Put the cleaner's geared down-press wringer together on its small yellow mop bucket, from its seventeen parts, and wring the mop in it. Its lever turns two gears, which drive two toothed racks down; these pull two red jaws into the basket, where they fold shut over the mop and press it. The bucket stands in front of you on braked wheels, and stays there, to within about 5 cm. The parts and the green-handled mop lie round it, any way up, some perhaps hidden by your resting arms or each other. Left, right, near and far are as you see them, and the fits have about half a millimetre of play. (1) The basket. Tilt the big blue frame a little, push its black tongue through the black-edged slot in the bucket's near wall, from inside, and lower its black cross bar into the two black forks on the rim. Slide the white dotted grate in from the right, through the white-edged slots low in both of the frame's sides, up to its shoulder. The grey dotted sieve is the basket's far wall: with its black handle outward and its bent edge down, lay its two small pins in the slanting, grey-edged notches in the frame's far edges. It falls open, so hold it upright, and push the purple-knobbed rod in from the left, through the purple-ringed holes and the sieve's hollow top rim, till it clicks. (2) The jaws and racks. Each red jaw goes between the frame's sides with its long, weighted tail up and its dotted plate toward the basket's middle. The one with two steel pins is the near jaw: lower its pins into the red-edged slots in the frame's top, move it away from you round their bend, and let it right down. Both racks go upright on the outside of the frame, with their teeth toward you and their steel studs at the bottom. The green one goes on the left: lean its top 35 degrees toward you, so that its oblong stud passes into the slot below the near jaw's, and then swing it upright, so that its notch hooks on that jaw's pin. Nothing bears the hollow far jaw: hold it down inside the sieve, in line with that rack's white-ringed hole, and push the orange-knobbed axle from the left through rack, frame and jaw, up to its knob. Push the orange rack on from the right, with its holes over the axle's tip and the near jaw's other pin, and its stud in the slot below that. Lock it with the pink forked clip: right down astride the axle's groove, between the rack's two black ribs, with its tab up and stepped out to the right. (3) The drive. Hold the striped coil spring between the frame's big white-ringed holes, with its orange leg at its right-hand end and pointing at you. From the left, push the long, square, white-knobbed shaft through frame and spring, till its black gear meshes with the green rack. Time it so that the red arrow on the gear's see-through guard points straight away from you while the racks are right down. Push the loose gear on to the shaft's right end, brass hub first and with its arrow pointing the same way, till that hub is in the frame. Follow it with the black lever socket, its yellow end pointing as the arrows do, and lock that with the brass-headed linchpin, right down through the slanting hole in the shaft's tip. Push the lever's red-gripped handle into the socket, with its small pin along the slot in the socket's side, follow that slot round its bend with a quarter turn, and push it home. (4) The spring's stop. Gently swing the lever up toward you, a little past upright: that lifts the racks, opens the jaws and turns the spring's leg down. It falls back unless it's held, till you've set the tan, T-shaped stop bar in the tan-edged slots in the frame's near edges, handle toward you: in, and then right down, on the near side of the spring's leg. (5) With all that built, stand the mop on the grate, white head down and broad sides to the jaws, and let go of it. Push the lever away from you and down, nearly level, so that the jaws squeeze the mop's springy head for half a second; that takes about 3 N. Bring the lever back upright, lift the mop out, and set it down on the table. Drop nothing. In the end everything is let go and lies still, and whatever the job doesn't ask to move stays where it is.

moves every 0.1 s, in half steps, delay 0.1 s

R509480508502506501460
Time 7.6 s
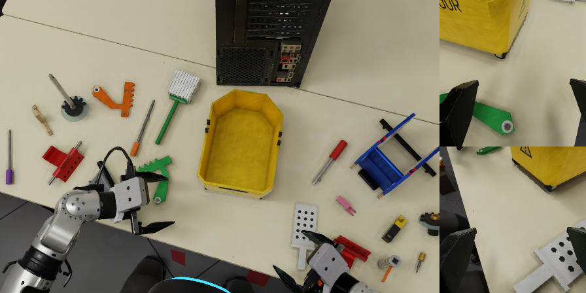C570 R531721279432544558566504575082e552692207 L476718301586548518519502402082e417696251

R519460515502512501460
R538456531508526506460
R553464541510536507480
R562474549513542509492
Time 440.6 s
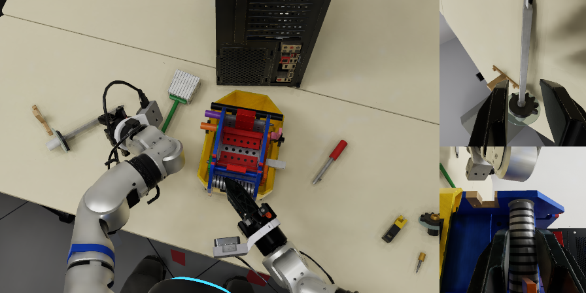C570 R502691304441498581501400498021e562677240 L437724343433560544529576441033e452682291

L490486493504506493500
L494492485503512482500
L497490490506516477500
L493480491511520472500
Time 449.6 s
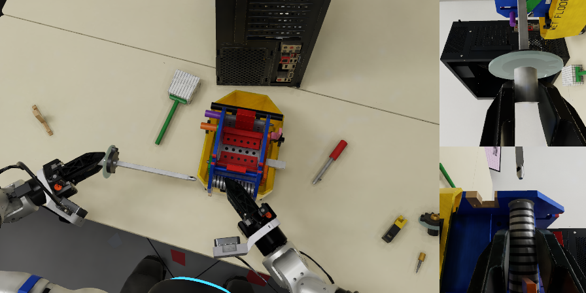C570 R502691304441498581501400498021e562677240 L450692315587497549502600503018e413660265

L514498492
L514498492502502501490
L513498494
L508500498
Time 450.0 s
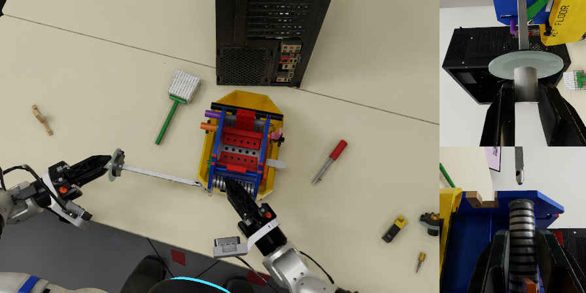C570 R502691304441498581501400498021e562677240 L453691314588497547501600504018e413659265

hold
hold
hold
hold
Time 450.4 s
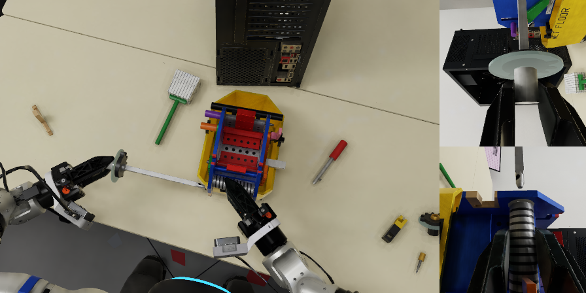C570 R502691304441498581501400498021e562677240 L454691314589497546501600505018e413659265

hold
hold
L500500500496498501490
L500500500490494503490
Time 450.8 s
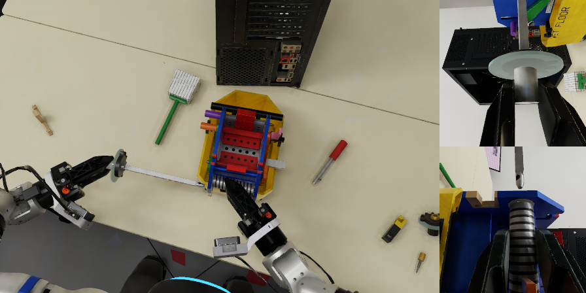C570 R502691304441498581501400498021e562677240 L453691314588497547501600504018e413659265

L502500499488494501490
L504500499485492500490
L501502498490496501490
L501502498494498500490
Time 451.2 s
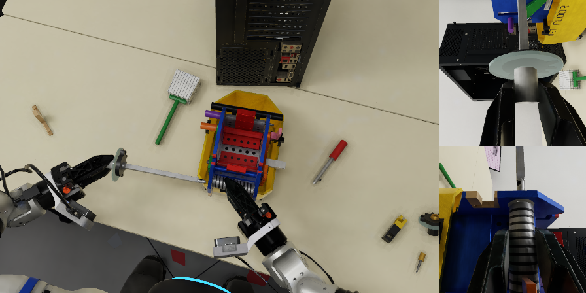C570 R502691304441498581501400498021e562677240 L454691314586501550500600499018e413657264

L501504498
hold
hold
hold
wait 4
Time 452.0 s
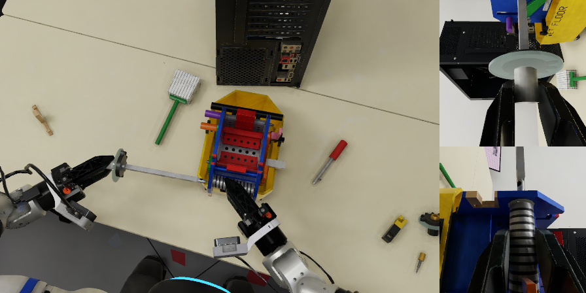C570 R502691304441498581501400498021e562677240 L454691314586502551499600497018e413656263

L501502502
L504500501
L506500500
L508500500
L508498500500498500490
L508498500
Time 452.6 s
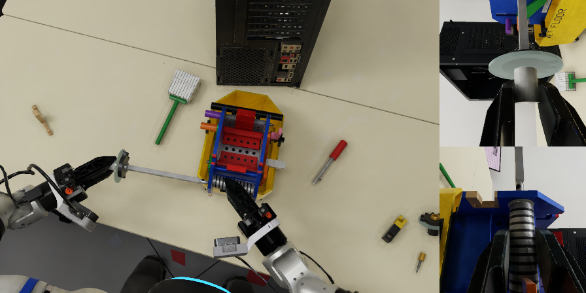C570 R502691304441498581501400498021e562677240 L455692313586502551500600496018e413656263

L508498500
L506500500
L506498500
L506498500
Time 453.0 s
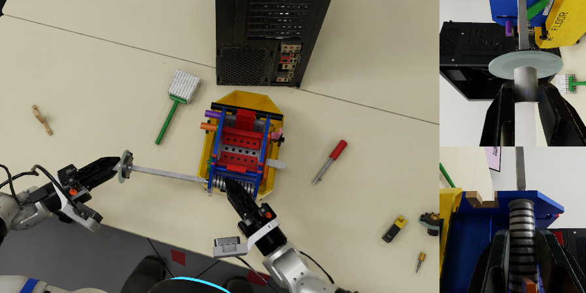C570 R502691304441498581501400498021e562677240 L456692313586502551500600495018e413656263

L508498500
L508498500
L510498497
L506498498
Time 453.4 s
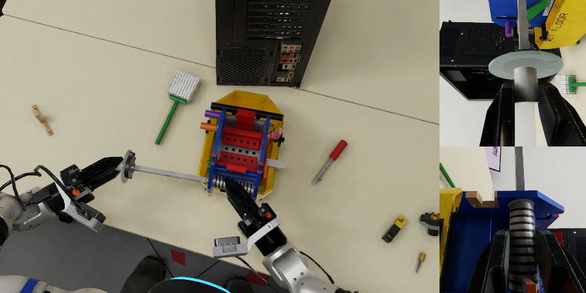C570 R502691304441498581501400498021e562677240 L457692313585502552500600495018e413656263

L504498499
L504498499
L504498499
L504498499
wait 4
L504500499
L505500496500502500490
L503500497
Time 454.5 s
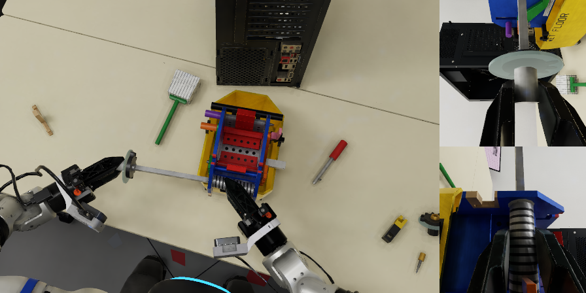C570 R502691304441498581501400498021e562677240 L458691313585503552499600496018e413655263

hold
L505502496
L507502496
L509502495
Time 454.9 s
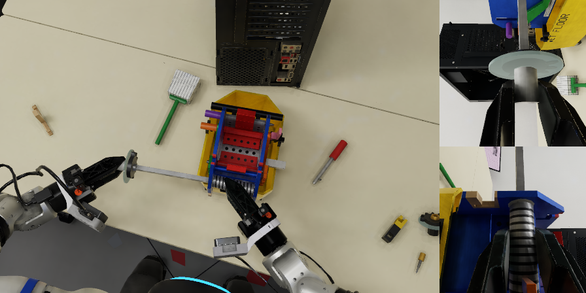C570 R502691304441498581501400498021e562677240 L458691313585502552499600497018e413655263

L513502494
L515502494
L517504493495504497490
L520504490495506497490
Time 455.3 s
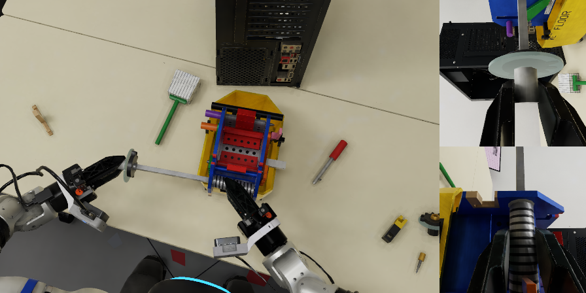C570 R502691304441498581501400498021e562677240 L458691314585503553498600498018e413655263

L522504490495506497490
L524504489495506497490
L524502489497506497490
L524502489496506495490
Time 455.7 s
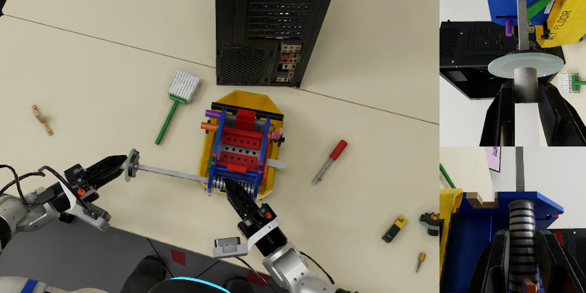C570 R502691304440498580501400498021e562677240 L460691313585503553498600497018e413655263

L510502493
hold
hold
hold
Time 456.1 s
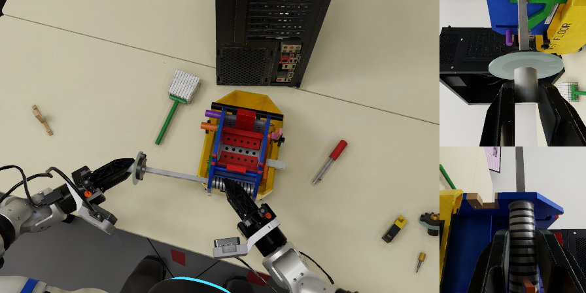C570 R502691304440498580501400498021e562677240 L462691312586503552500600496018e413655263

hold
L513502496
L526502495
L537502492
L545502489
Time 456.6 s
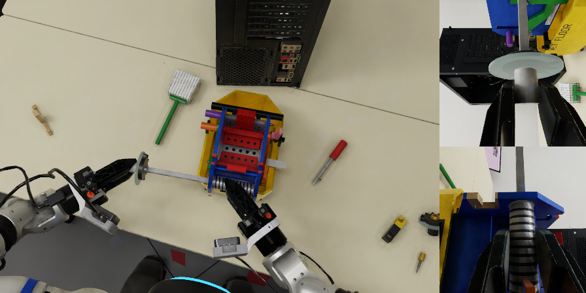C570 R502691304440498580501400498021e562677240 L464691312585502552499600497018e413655263

L545502489
L541502492
L528502496
L515500500
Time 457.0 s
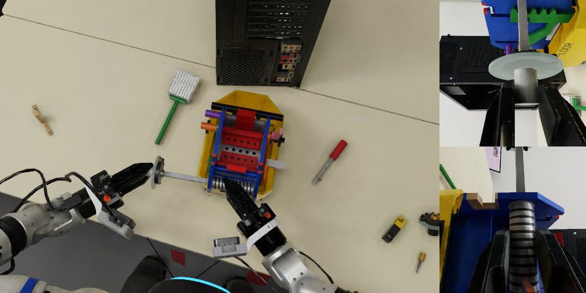C570 R502691304440498580501400498021e562677240 L471692310586502551500600496018e413656264

L504500501
L506500500
L508500500
L511500501
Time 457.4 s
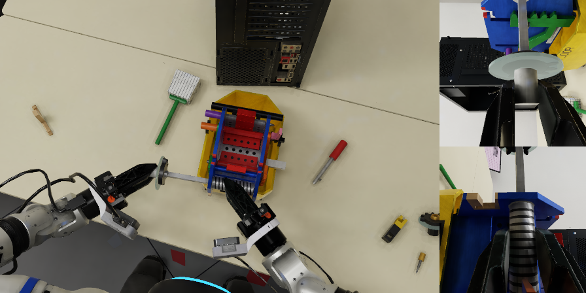C570 R502691304440498580501400498021e562677240 L472691310586502551500600496018e413656264

L513502501
L513502501
L512502499
L512502499
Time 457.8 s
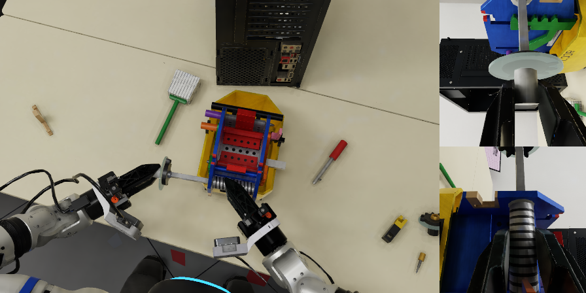C570 R502691304441498580501400498021e562677240 L474691310586502551500600496018e413657264

L512502499
L512502499
L512502499
L512502499
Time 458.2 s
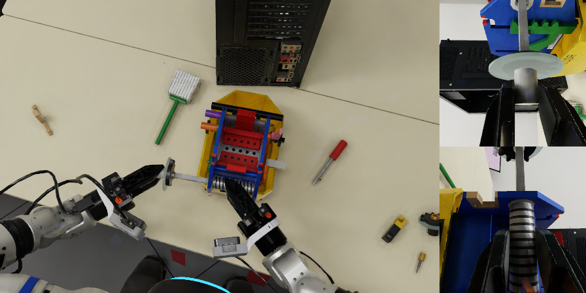C570 R502691304441498580501400498021e562677240 L475691310586502551500600496018e413657265

L512502499
L510502499
L506502500
L504500501
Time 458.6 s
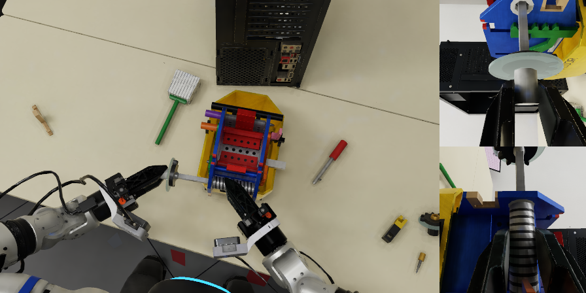C570 R502691304441498580501400498021e562677240 L477692309586502551500600496018e413658265

hold
hold
hold
R500500500501500502518
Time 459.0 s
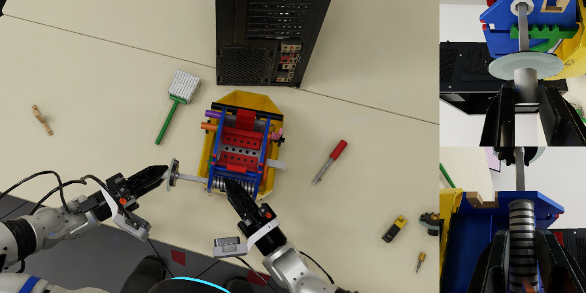C570 R502691304441498580501400498021e562677240 L477691309586502551500600496018e413658265

R500500500501500502518
R502502499498500501514
R507508504
R507508502
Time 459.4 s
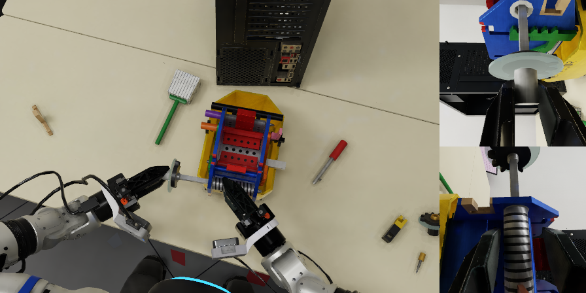C570 R501690304439496579503400497037e562677241 L477692309586502551500600495018e413658265

R505506503
R505504503
R509504495
R513502486
R515500479
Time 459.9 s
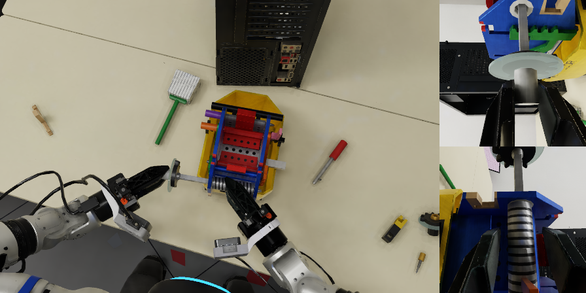C570 R502691304441498580501400498037e562677240 L477692309586502551500600495018e413658265

R510498476
R503498482 L514500498
R497500490 L529500494500502500490
R494500493 L526502495
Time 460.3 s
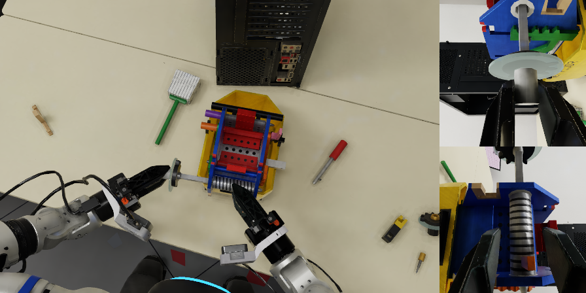C570 R505691301441498581501400498037e563675237 L479692309586502551500600496018e413659265

R496502495 L524502495
R496502495 L525502493
R496502495 L527502492
R497502497 L517502495
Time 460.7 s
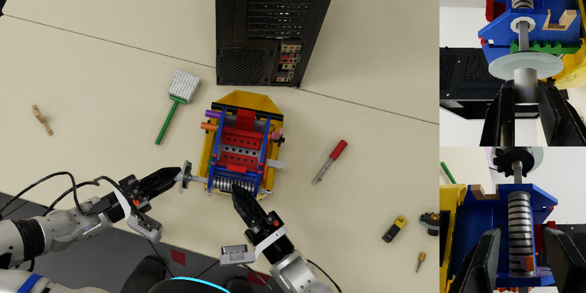C570 R505691301441497581502400498037e563675237 L483692308586502551501600495018e413661267

L515502496
L517502495
L519502495
L519502495
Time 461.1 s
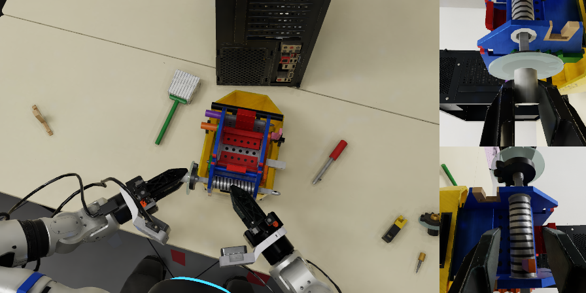C570 R504691301440497580502400498037e563675237 L486692308586502551501600495018e413663268

L517502495501502504490
L513502494
L507502496
L503502497
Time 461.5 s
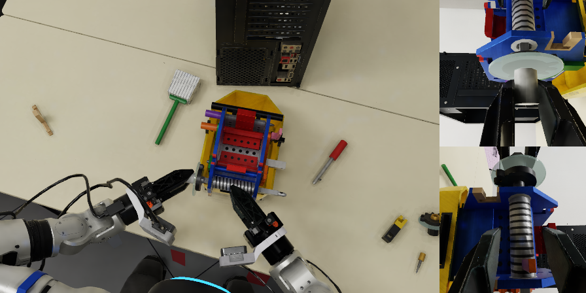C570 R504691301440497580502400498037e563675237 L488692308586502551501600495018e414664269

L503502497
L503502497
hold
hold
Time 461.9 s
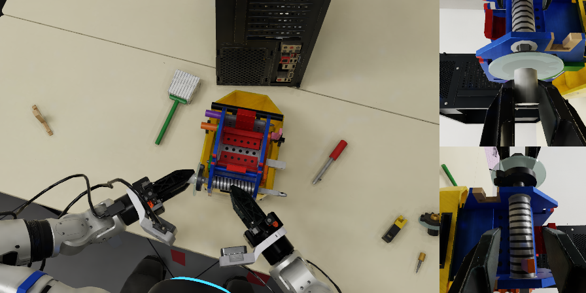C570 R504691301440497580502400498037e563675237 L488692308586502551500600495018e414664269

hold
hold
hold
L502500499504500499490
L504498499508500498490
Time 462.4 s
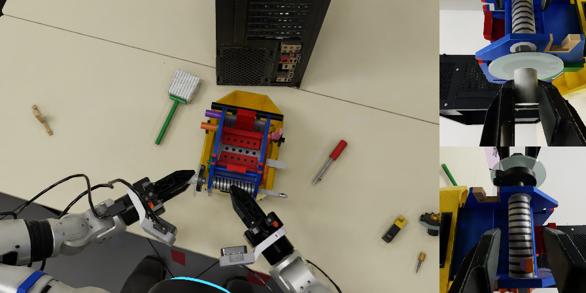C570 R504691301440497580502400498037e563675237 L489692307586503550500600496018e414665269

L502498499506500498490
hold
L502498499
L504498499
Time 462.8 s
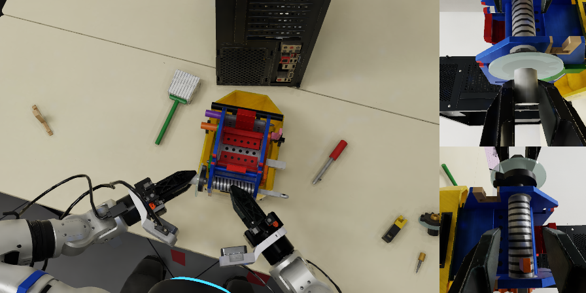C570 R504691301440497580502400498037e563675237 L489692307587501550500600498018e414666269

L506498498
L508500498
L508500498
L508498498
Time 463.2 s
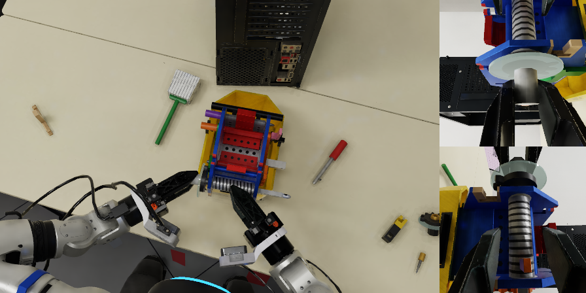C570 R504691301440497580502400498037e563675237 L490692307586501550500600498018e414666270

L508498498
L508500498
L508500498
L505500496
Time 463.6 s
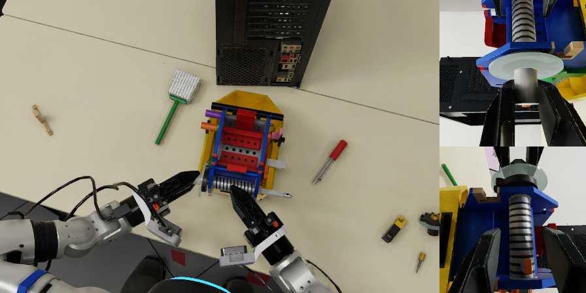C570 R504691301440497580502400498037e563675237 L491691307586500551500600499018e414667270

L505500496
L506500498
L506500498
L506500498
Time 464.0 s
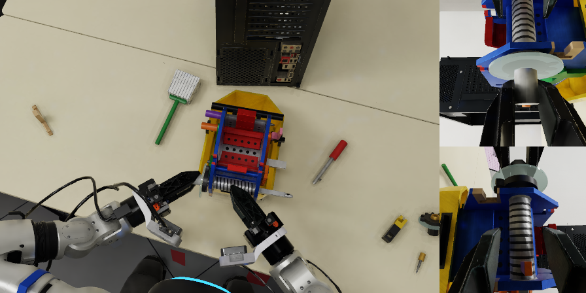C570 R504691301440497580502400498037e563675237 L491691307586500551500600499018e414667270

L506500498
L506500498
L506500498
L506500498
L506500498
L506500498
L506500498
L506500498
L506500498
L499500498
L494500500
L490500501
L486500502
L490500501
L494500500
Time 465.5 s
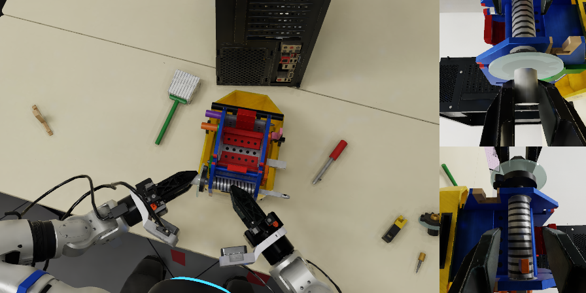C570 R504691301440497580502400498037e563675237 L489692307586501550499600499018e414666270

hold
hold
hold
hold
hold
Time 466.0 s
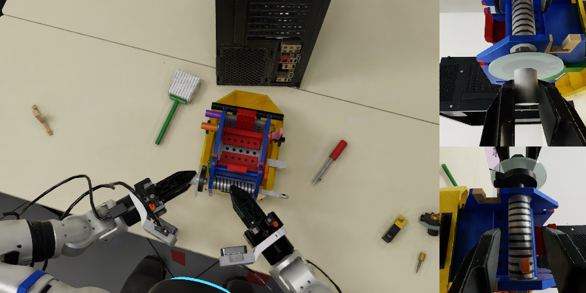C570 R504691301440497580502400498037e563675237 L489691307587500550500600500018e414665269

hold
hold
L502500499502500499490
L504500499
hold
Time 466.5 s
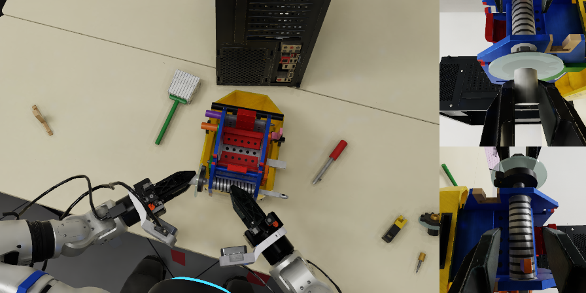C570 R504691301440497580502400498037e563675237 L489691307586500550500600499018e414665269

hold
L506498498
L508500498
L510498497
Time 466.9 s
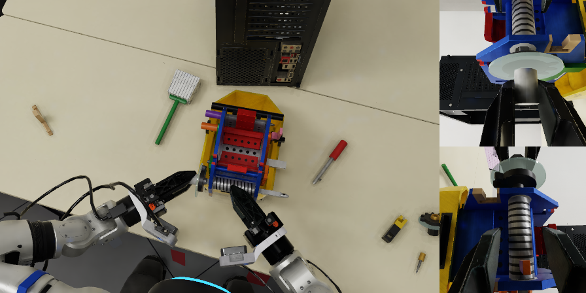C570 R504691301440497580502400498037e563675237 L489692307586500551501600499018e414666269

L510498497
L510498497
L510498499
L510500499
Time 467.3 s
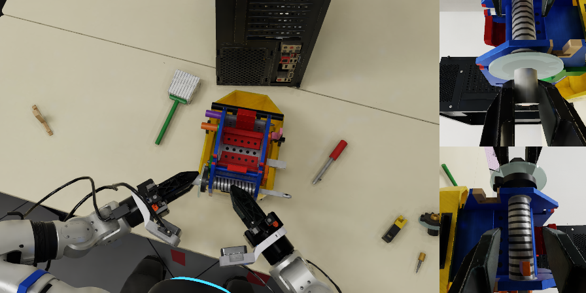C570 R504691301440497580502400498037e563675237 L490692307586500551501600499018e414667270

L510500497
L508500498
L508500498
L508500498
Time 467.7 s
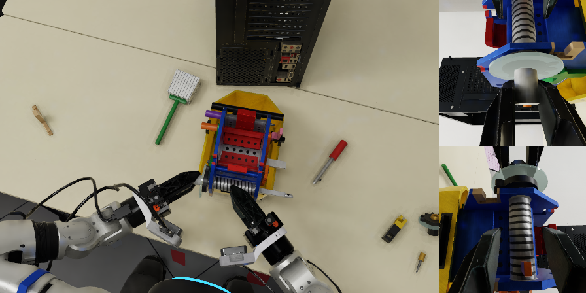C570 R504691301440497580502400498037e563675237 L491691307586499551501600500018e414667270

L506500498
L508500498
L508500498
L506500498
L508500498
L506500498
L506500498
L506500498
L506500498
L506500498
L506500498
L506500498
L502500499
L496500501
L492500500
L486500502
L490500503
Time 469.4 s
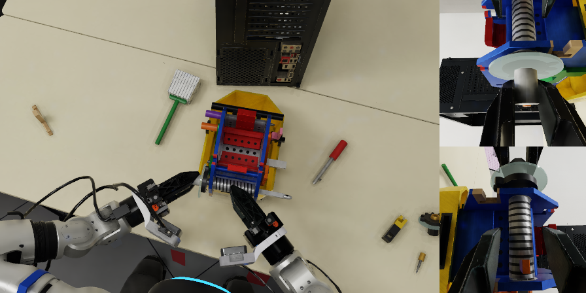C570 R504691301440497580502400498037e563675237 L490691307586500550500600500018e414667270

L494500502
hold
hold
hold
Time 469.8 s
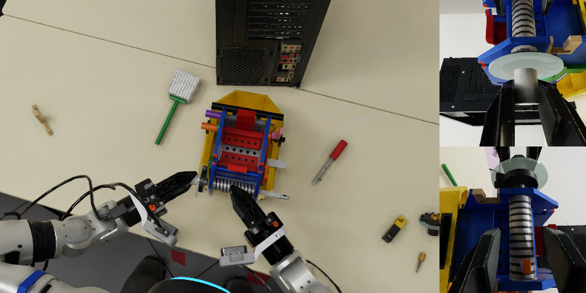C570 R504691301440497580502400498037e563675237 L489691307587499550500600501018e414666269

hold
L500500500499498498490
hold
hold
hold
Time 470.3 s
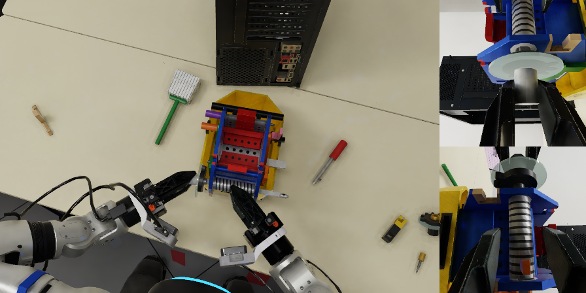C570 R504691301440497580502400498037e563675237 L489691307586499551501600500018e414666269

L506498498
L508498498
L508498498
L508498498
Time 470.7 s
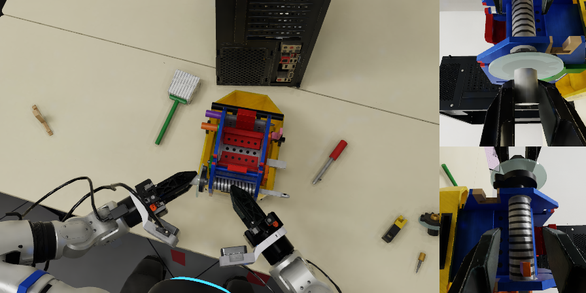C570 R504691301440497580502400498037e563675237 L489692307586499551501600500018e414666270

L510498497
L510498497
L510498497
L510498497
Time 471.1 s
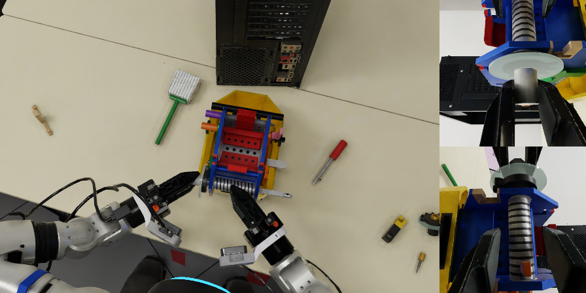C570 R504691301440497580502400498037e563675237 L491692307586499551501600499018e414667270

L508498498
L508498498
L504498499
hold
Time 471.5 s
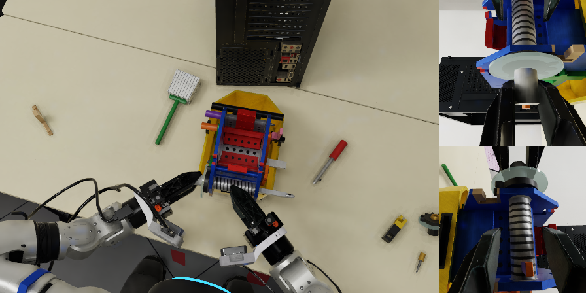C570 R504691301440497580502400498037e563675237 L491691307586499551502600499018e415668271

hold
hold
R519502478499502502505
R537504456497504503505
R554510449489512512500
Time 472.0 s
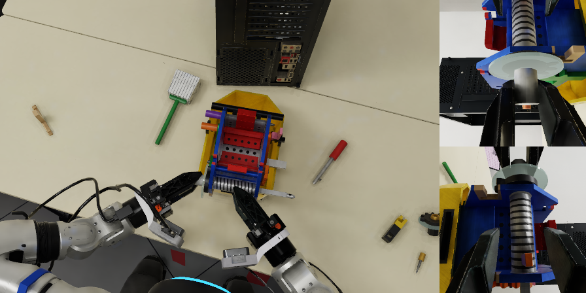C570 R507692299442498581502400499040e564674235 L492691307586499551501600499018e415668271

R558514454481518520500
R538512473485514519500
R541514476483518519500
R553518473477522523500
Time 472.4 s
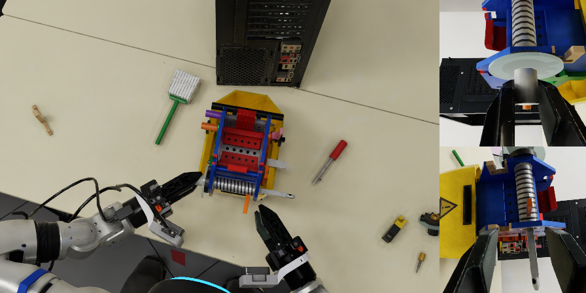C570 R516694292450500586510401506041e565667226 L492691307586499551501600500018e415668271

R568526468470528525500
R568526470470528527500
R570528470473530529500
R575532470473532529500
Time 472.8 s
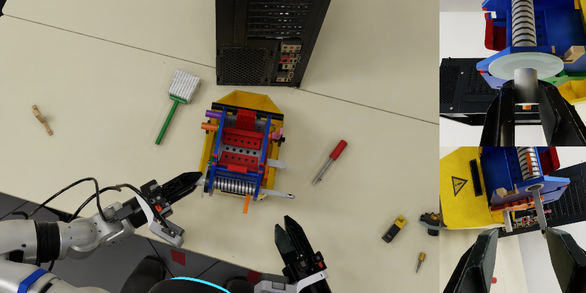C570 R527697287463507593525405517041e565661222 L492691307586499551501600500018e415668271

R580532473475532530500
R582532475475534530500
R587532475477534529500
R587532475477536529500
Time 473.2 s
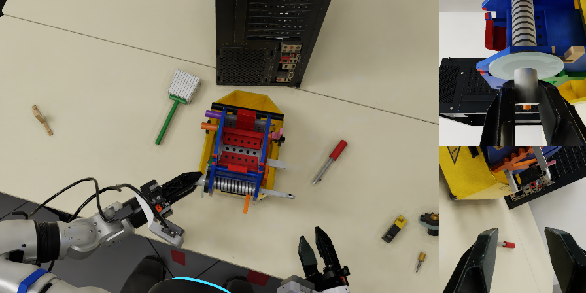C570 R540701283478515597545413523041e564656219 L492691307586499551501600500018e415668271

R590532479481536528500
R590532481481538528500
R564524484487526518500
R565524486488526518500
